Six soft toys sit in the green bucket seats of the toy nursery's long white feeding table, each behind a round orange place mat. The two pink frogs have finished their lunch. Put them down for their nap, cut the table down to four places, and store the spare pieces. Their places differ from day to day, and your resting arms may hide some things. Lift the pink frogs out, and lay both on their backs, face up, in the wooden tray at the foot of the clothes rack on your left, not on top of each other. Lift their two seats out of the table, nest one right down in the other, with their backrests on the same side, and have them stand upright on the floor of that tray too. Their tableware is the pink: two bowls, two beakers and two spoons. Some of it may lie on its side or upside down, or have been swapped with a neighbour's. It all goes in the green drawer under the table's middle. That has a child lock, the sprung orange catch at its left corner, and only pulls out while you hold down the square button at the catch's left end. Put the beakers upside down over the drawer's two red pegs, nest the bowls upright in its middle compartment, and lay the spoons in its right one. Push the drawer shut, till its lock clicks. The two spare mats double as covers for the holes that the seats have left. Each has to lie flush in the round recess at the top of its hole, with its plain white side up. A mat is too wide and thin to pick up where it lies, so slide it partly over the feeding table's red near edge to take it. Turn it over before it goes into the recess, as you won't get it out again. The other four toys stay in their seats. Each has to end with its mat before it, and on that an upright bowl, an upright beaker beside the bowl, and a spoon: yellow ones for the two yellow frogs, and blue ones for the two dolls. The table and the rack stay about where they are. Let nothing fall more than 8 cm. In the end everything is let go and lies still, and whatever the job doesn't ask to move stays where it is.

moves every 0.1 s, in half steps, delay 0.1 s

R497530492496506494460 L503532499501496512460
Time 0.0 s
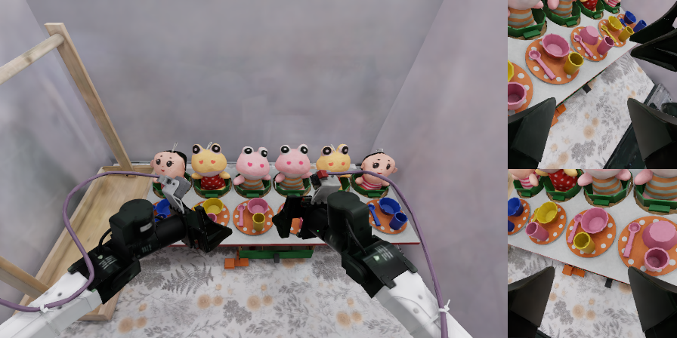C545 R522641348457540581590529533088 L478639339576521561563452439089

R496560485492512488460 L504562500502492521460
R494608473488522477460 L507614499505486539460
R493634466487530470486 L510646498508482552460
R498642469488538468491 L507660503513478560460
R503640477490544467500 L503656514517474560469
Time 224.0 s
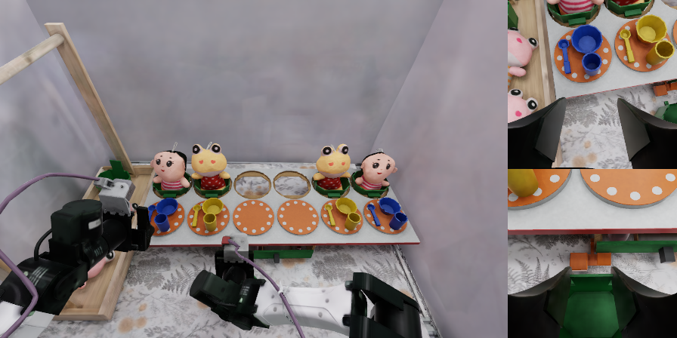C545 R488681336500541591600499500046 L428644340513551585599499485063

hold
hold
R498502499498498499519
R496502498498498499519
R496502498498498499518
R496498500
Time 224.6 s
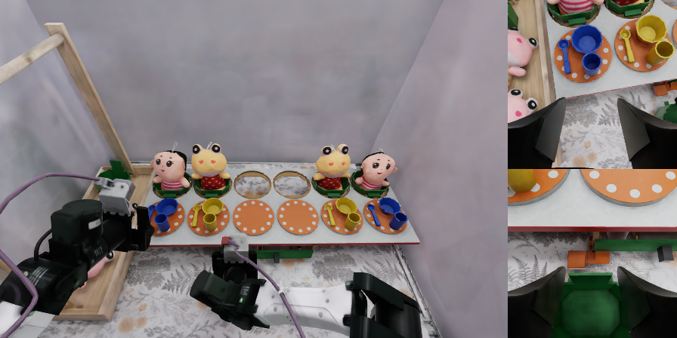C545 R489682335500542591600497501063 L428644340513551585599499485063

R494494504
R494494504504502506500
R494494504504502506500
R494494504504502506500
R496494505
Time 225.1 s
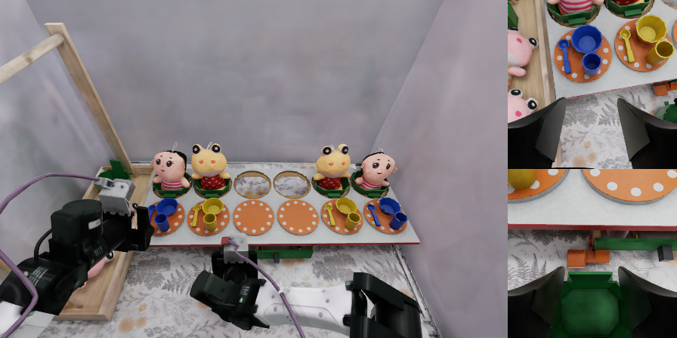C545 R488682335500542591600497502064 L428644340513551585599499485063

R497472497
R499448487
R501430472
R499410458
R512410453 L520512494504498500500
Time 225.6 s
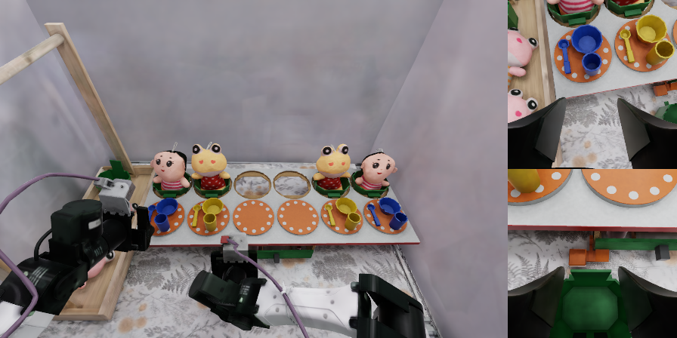C545 R488678333499543590600498502064 L428644340513551585599499485063

R533422454 L540522489506498501500
R582438477500508496500 L572540481512494499500
R617444497498510495500 L585552476512486497500
R655446515497510497500 L596560476518478495500
R679458524494510493500 L597560479520468494500
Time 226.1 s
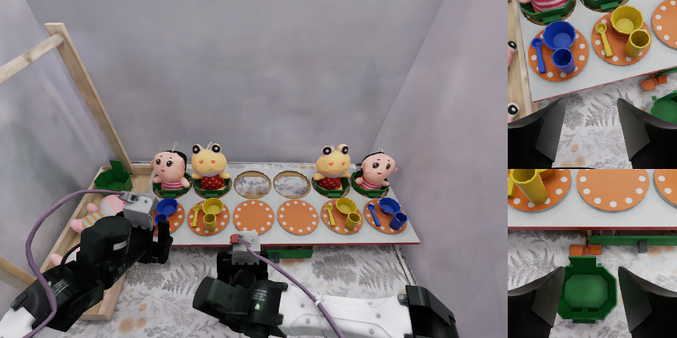C545 R496663327498542591600503501064 L442650335519548586597502478063

R684468524491506490500 L607564479528462491500
R674472522490500487500 L617572482530458491500
R665478518487496485500 L620574481533456488500
R660482518486492483500 L615564481535456485500
R640484515483488484500 L596546485535460480500
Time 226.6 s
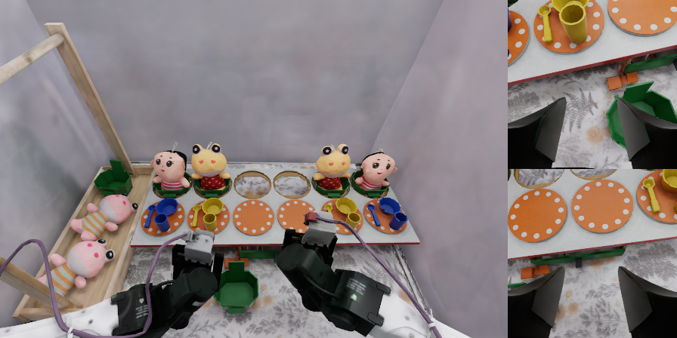C545 R534652334507541591599507489064 L470668327512540591598508484063

R620492511483482484500 L584520487536464477500
R595496511482478486500 L566496494533470475500
R580498511481474488500 L550490496527476479500
R567494512484474491500 L520488500519482487500
R559480515489472495500 L499486502515484491500
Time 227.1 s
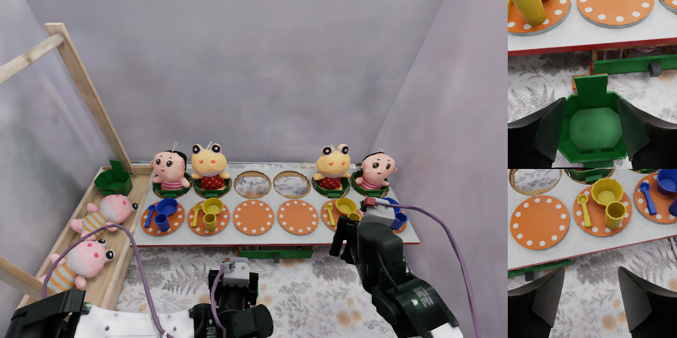C545 R564649336516546587598501481064 L488677324503527596600502496063

R545466517496472498500 L488484503512488497500
R539464521498472499500 L484486502511490500500
R523470521497474501500 L483492499508492506500
R516474518499476502500 L485492500508494506500
R500476515502478501500 L486494498506496507500
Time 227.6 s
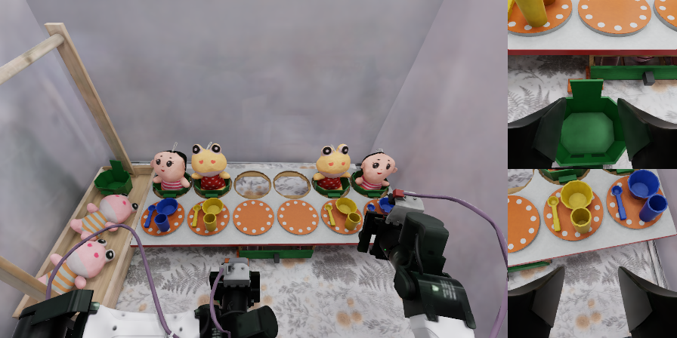C545 R579646338515551585599498483064 L489675325500524597600497501063

R489478510504482502500 L489496500504498506500
R483480510504484502500 L492500499502498505500
R484478511504488502500 L494502499
R487478510504490502500 L496502498
R489478510505490502500
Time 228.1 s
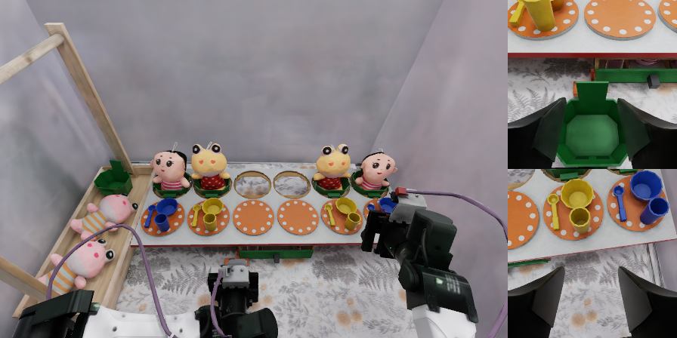C545 R580647338511552584599499488064 L487674325498521598600499503063

R490480507506492501500
R493492506
R496496505
R500498504
R503496503
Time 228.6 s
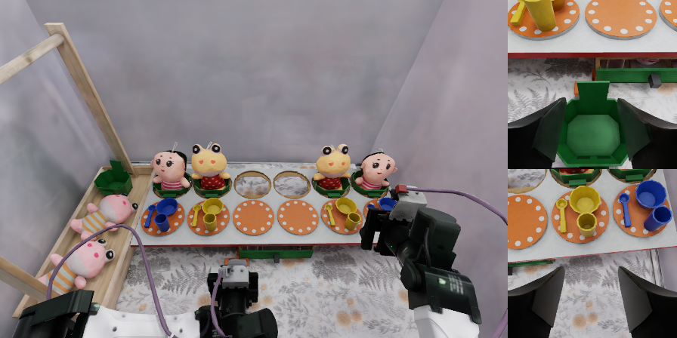C545 R578644339507551586600499492064 L487675325497521598600500503063

R504496502
R502496501
R502496501
hold
hold
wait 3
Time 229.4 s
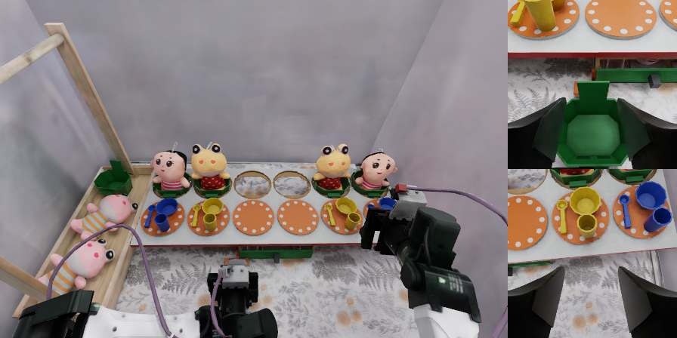C545 R578644340507550586600499492064 L487675325497521598600500503063

L502508510
L503514519
L503520528498498499500
L499528532
L493532536
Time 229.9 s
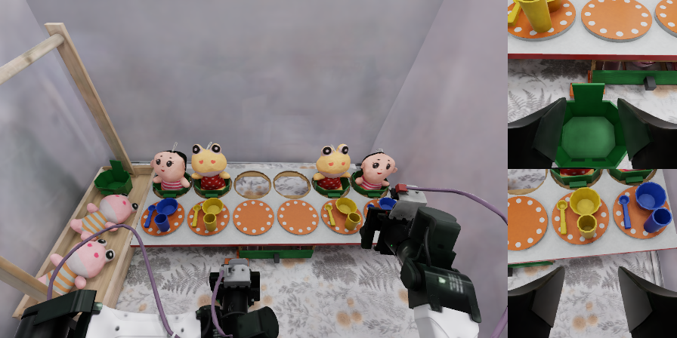C545 R578644340507550586600499492064 L489675326498520598600498503063

L494530534
L495524531
L498522530
L497520527
L495520526
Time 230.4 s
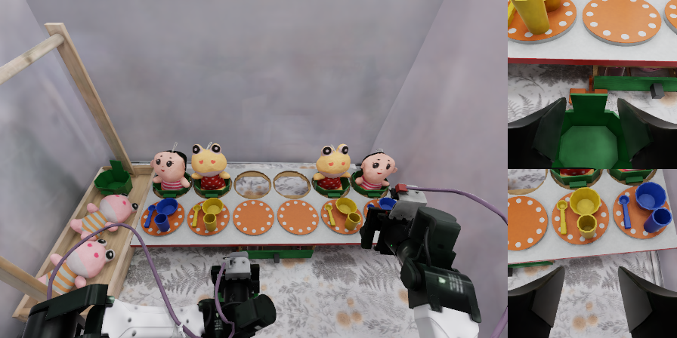C545 R578644340507550586600499492064 L488678331496520598600498504063

L496516520
L496514514
L494514508
L493514506
L491516505
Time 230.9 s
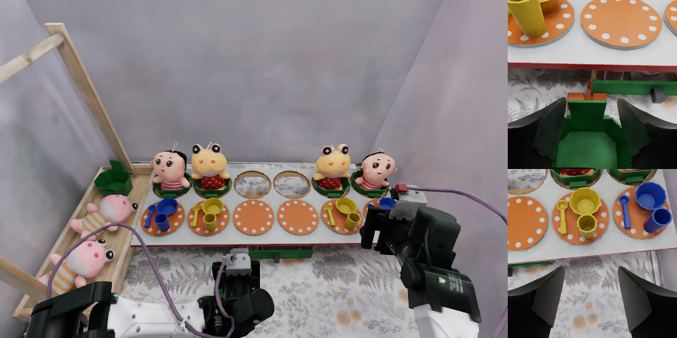C545 R578644340507550586600499492064 L489678333497520598600497504063

L491516505
L493512506
L496508505
hold
hold
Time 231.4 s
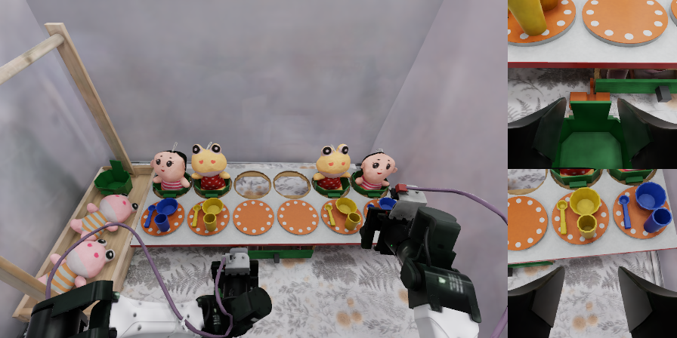C545 R578644340507550586600499492064 L488680334497522598600499503063

hold
hold
L500498500501498498460
L500498500501498498460
L500500500500498500460
